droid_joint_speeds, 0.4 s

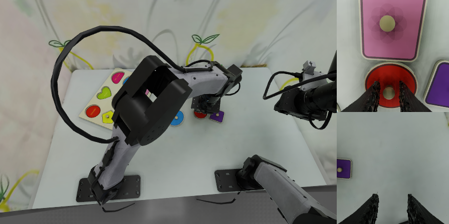R joints -29 55 60 -73 -2 -7, 179 -318 183, 34 -14 -93, -38 -93 0, 33. L joints -54 125 95 -53 -6 -40, 272 -117 18, 16 -3 -99, -26 -97 -2, 24. Camera -29 58 578, 47 -6 -88, -6 -100 4

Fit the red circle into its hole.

[0.00, 0.00, 0.00, 0.00, 0.00, 0.00, 0.64, 0.00, 0.00, 0.05, -0.06, 0.01, -0.02, 1.00]
